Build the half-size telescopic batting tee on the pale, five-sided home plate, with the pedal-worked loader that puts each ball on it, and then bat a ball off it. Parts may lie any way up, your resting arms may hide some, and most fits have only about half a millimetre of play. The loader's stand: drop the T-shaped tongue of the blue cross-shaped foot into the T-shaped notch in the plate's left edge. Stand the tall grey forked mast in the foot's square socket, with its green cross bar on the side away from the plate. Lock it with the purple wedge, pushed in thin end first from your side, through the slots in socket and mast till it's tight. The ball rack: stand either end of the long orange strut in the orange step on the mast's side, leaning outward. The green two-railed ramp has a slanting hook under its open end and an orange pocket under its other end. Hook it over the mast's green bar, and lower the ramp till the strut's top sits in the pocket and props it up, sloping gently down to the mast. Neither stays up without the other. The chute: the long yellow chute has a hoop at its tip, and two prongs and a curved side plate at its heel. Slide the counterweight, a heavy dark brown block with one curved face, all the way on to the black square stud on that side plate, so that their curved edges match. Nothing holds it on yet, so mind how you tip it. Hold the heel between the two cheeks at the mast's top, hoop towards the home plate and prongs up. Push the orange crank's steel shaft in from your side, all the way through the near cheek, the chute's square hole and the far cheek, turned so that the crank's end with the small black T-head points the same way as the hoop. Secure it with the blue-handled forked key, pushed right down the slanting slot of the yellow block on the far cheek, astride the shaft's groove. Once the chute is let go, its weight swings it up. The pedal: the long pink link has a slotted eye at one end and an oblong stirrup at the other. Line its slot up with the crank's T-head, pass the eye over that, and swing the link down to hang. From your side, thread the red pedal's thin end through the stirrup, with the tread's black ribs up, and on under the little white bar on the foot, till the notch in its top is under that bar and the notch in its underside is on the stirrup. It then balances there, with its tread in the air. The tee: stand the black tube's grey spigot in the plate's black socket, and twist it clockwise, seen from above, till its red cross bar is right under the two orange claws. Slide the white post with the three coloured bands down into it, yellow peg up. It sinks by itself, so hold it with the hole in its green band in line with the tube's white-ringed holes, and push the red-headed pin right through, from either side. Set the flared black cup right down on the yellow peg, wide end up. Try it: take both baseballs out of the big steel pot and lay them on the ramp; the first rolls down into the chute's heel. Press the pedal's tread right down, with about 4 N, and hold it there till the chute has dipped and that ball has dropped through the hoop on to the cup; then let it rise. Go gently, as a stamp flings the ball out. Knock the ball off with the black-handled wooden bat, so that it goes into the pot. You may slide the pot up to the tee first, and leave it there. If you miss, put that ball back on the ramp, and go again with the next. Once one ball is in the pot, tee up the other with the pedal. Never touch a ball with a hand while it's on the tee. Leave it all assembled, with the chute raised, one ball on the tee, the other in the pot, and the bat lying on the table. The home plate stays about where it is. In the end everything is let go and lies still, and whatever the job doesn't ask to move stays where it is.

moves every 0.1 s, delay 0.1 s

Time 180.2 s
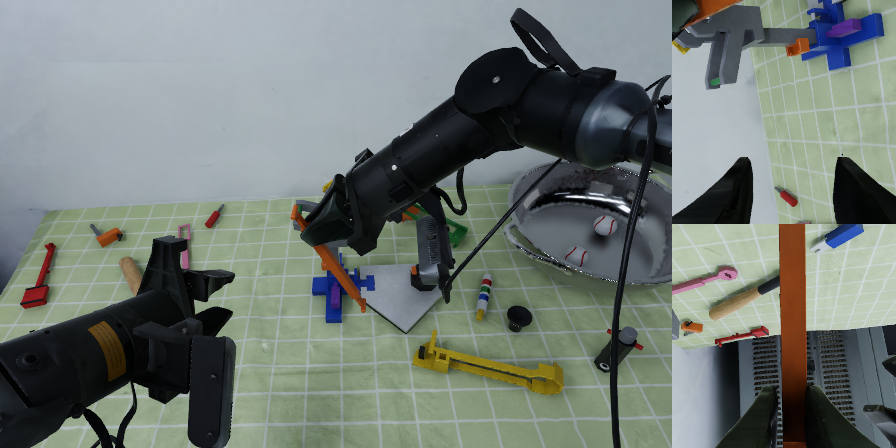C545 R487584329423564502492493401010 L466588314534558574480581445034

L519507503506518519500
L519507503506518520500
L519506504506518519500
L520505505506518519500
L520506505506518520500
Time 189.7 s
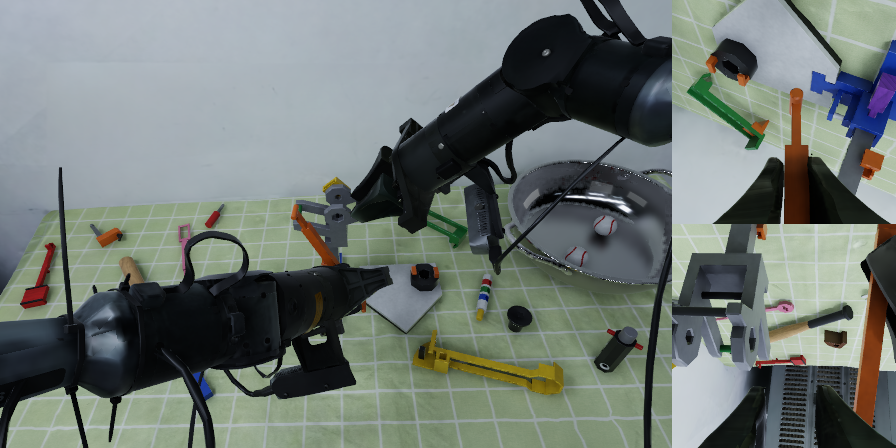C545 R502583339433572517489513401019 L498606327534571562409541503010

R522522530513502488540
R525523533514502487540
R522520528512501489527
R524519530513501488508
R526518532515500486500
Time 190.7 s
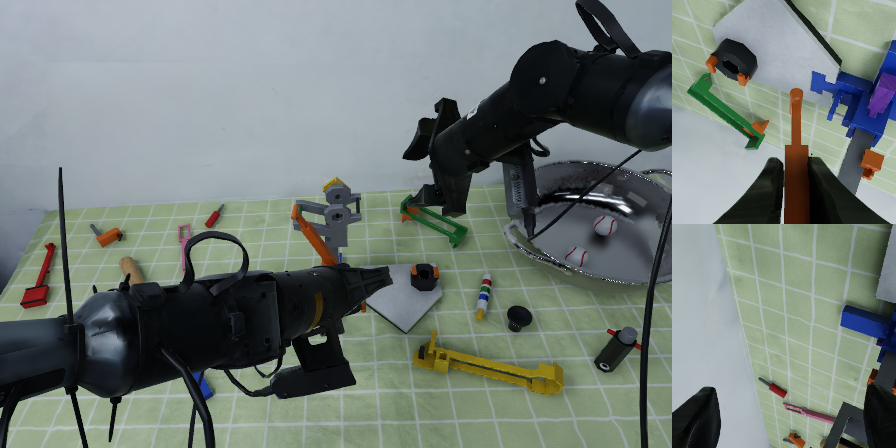C545 R520592360457578546498550413060 L498606327534571562409541503010

R525512529514497485500
R529511533517496482500
R530510534518495480500
R528508533518493480500
R526506532518492480500
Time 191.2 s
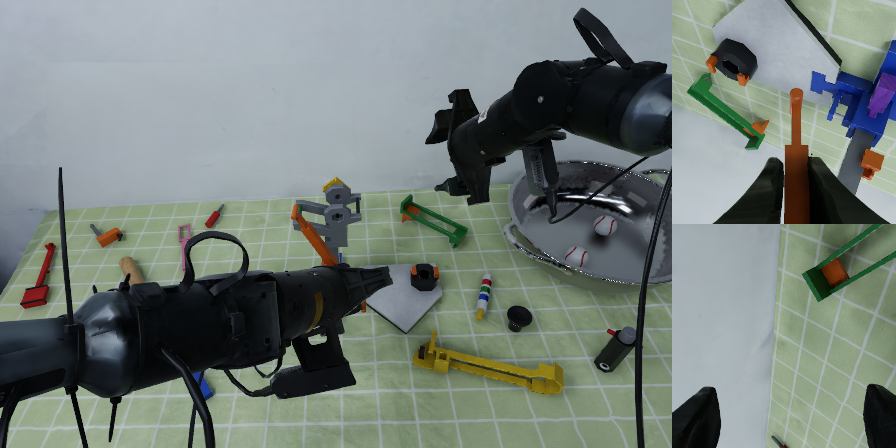C545 R531594371471574560513565426060 L498606327534571562409541503010

R523505530517491480500
R521504528517491480500
R518503527516490480500
R516503526516489480500
R514503524515488479500
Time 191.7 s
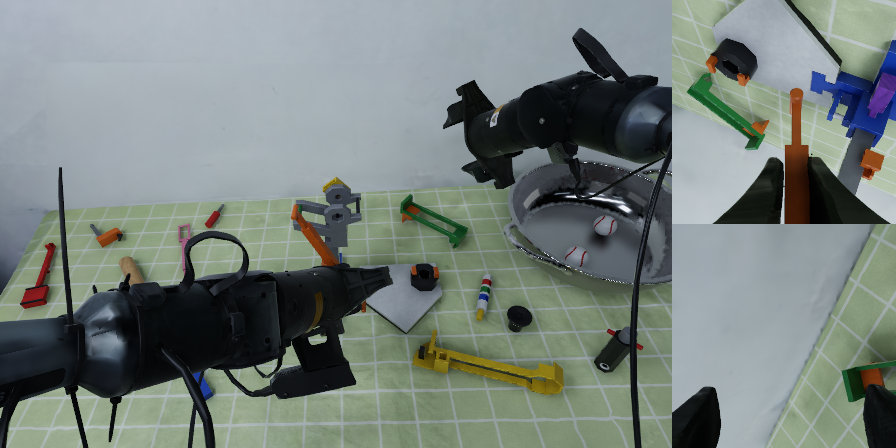C545 R541593382482565574539573444060 L498606327534571562409541503010

R511503523515488479500
R508503521515487480500
R505504519514486480500
R502505517513485481500
R500506516512484481500
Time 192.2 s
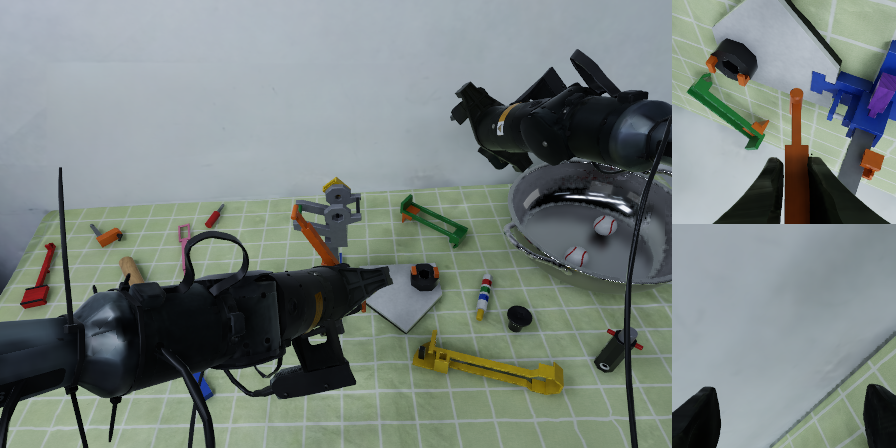C545 R546593391486554583565568466060 L498606327534571562409541503010

R497508514512483481500
R495509512512482481500
R492511509511482481500
R490512508510481481500
R488515505509480482500
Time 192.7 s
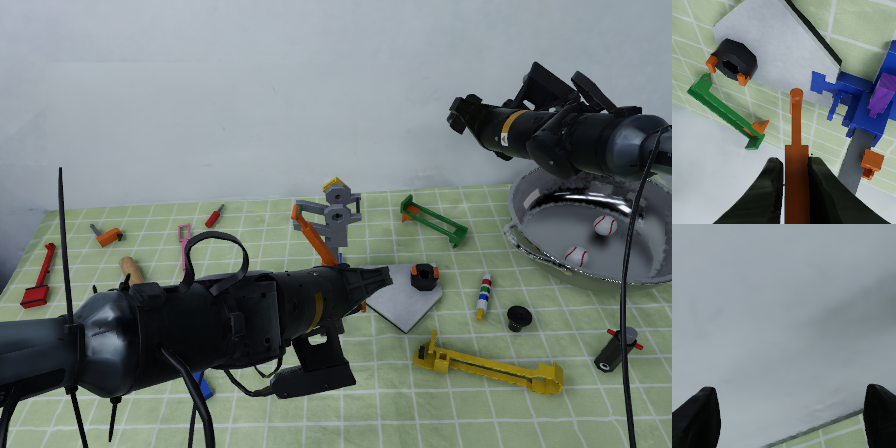C545 R547594396481545587585552492060 L498606327534571562409541503010

R487517503509480483500
R485520500508479484500
R483522498507479484500
R482524495507478484500
R481526492506477485500
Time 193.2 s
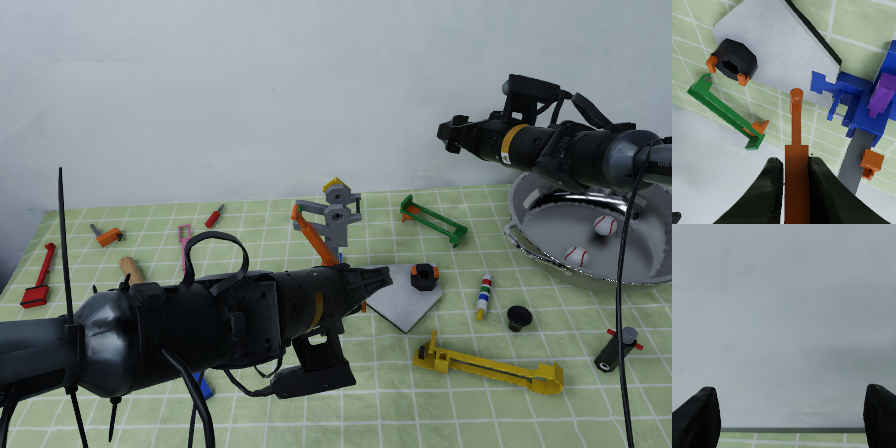C545 R544598397470541586593533517060 L498606327534571562409541503010

R481529489505476486500
R481531487505476486500
R481533483504475487500
R481533481503476488500
R485526484501482492500
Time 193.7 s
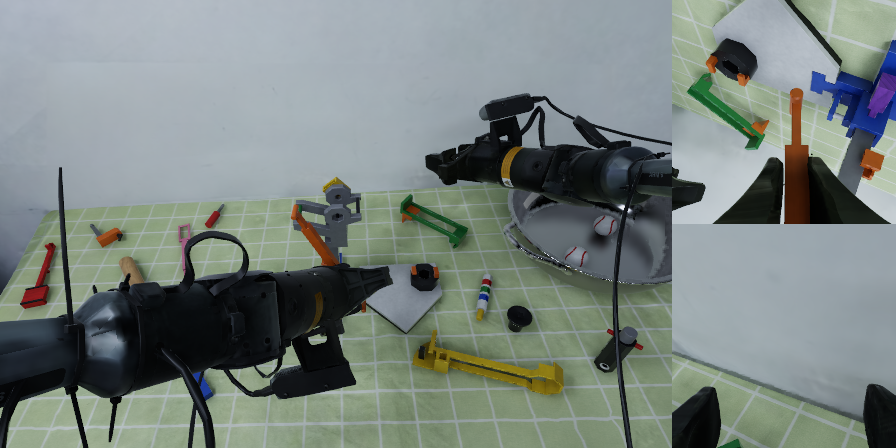C545 R538608393452543577587510549060 L498606327534571562409541503010

R487523484501484494500
R489522485500486495500
R490521485500487496500
R491521485499488496500
R492518487499490498500
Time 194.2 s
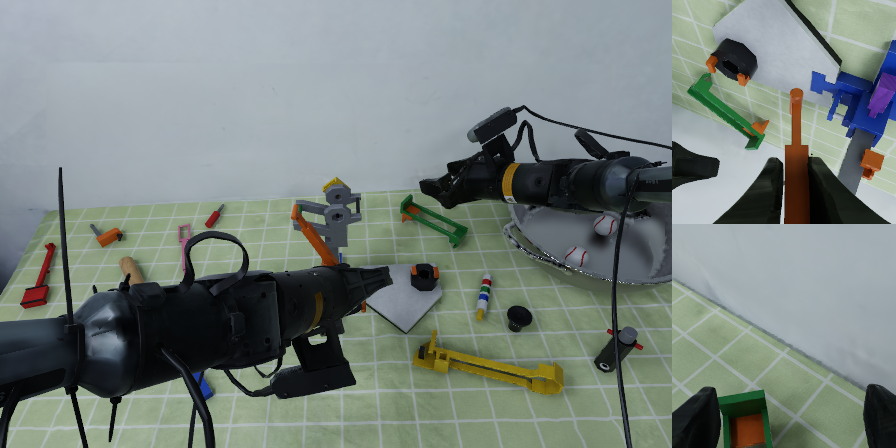C545 R535614389443546568577501564060 L498606327534571562409541503010

R492516488499491498500
R493515489499492499500
R493515489499492499500
R493515489499492499500
R494514489499493499500
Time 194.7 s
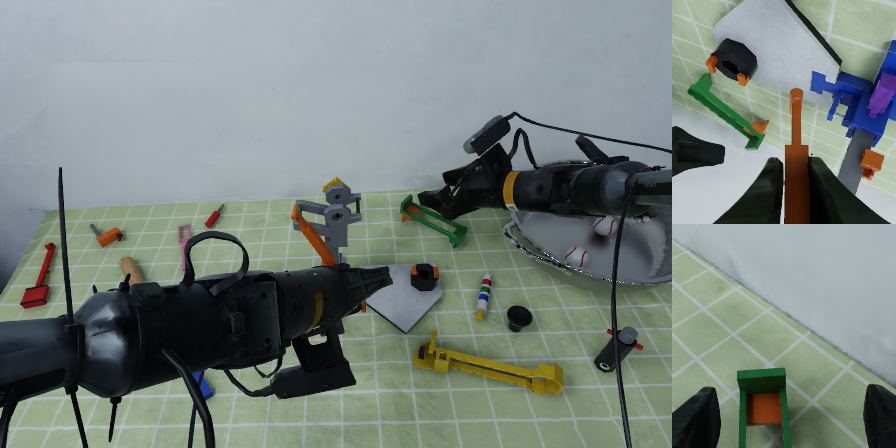C545 R533618386439548563571498571060 L498606327534571562409541503010

R495512491498495500500
R495509493498496501500
R495508494498497501500
R496508494498498501500
R496507495498498502500
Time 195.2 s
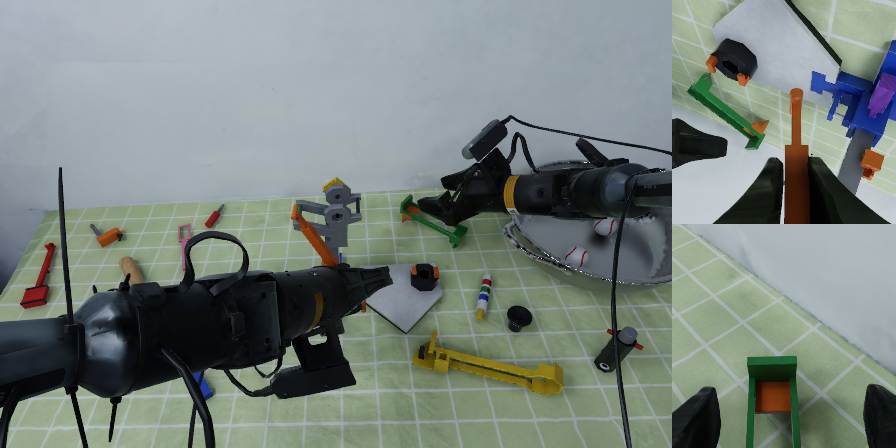C545 R533619385437549561568496573060 L498606327534571562409541503010

R496506496
R497504497
R499502498
hold
hold
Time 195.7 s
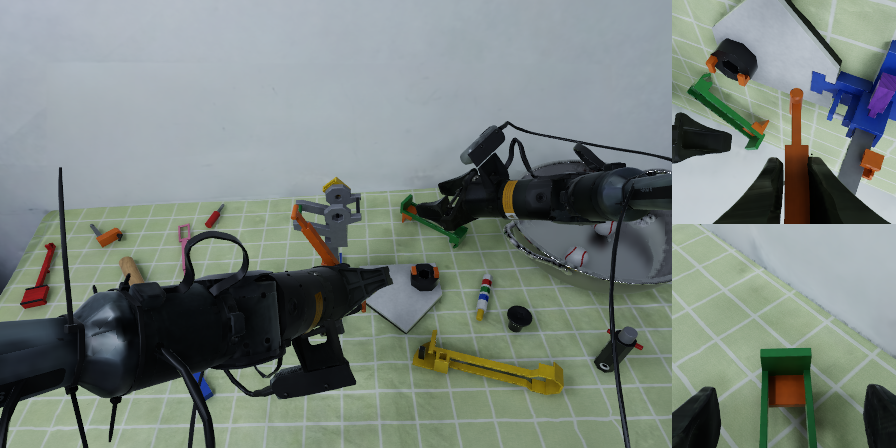C545 R532621383436549559567499574060 L498606327534571562409541503010

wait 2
R496503504501500500492
R492507507500500500492
R487511511
R485512514
R485511514500501501500
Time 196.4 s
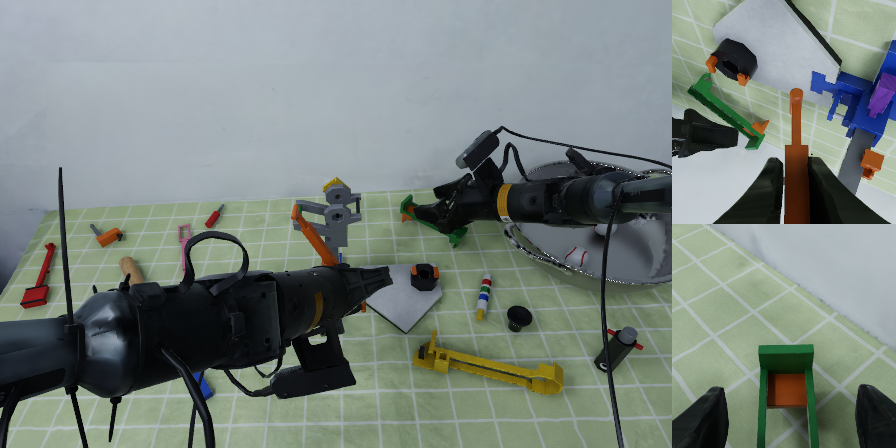C545 R530624385435549558566499575053 L498606327534571562409541503010

R489508512
R492505511
R493503510
R494502510
R494502509
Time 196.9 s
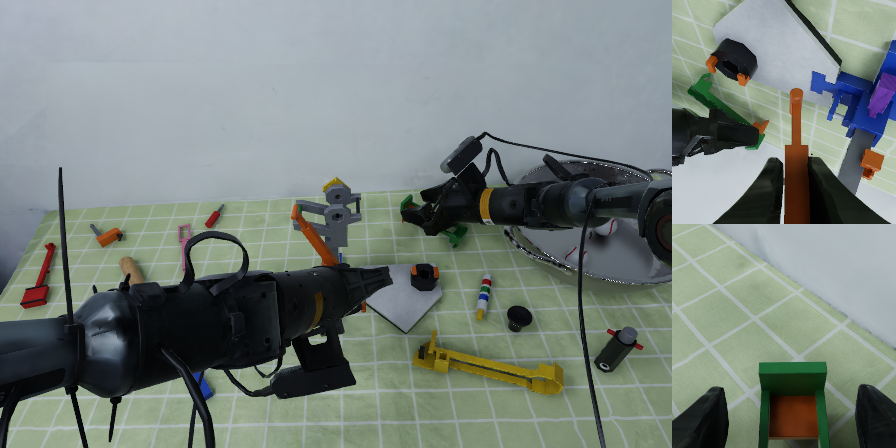C545 R526628388434549557566500576053 L498606327534571562409541503010

R494502509
R495502508
R495502507
R497500506
R498499505
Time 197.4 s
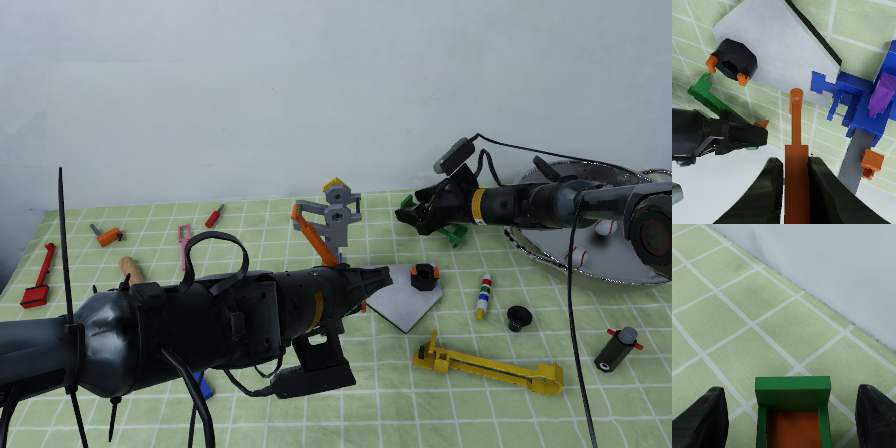C545 R524630390434549557566500575053 L498606327534571562409541503010

R499498505
R499498504
R499498504
R499498503
R499499503
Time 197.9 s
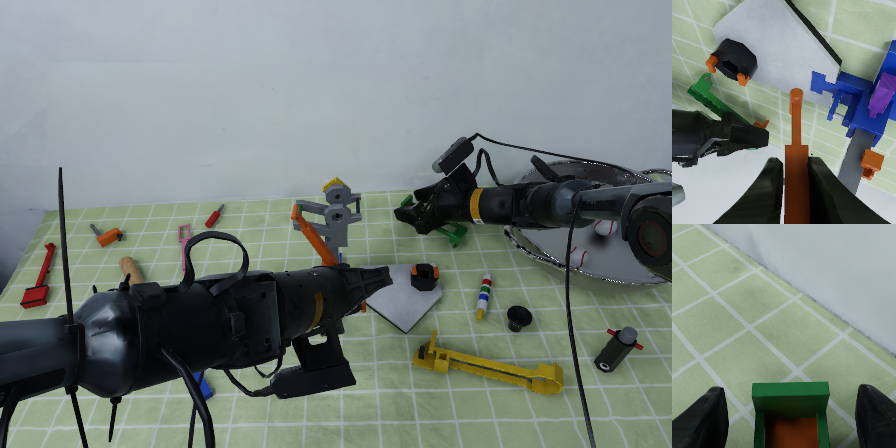C545 R523630390435549558566500575053 L498606327534571562409541503010

hold
hold
hold
R500500500500500500460
R500500499500500500460
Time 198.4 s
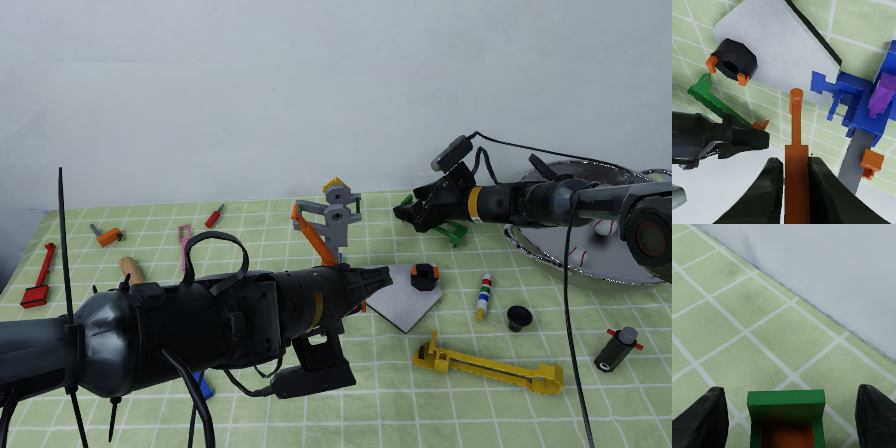C545 R523630391435549559567500574053 L498606327534571562409541503010

R500500499500500500463
R500500499500500500472
R500500499500500500472
R500501499500500500472
hold
hold
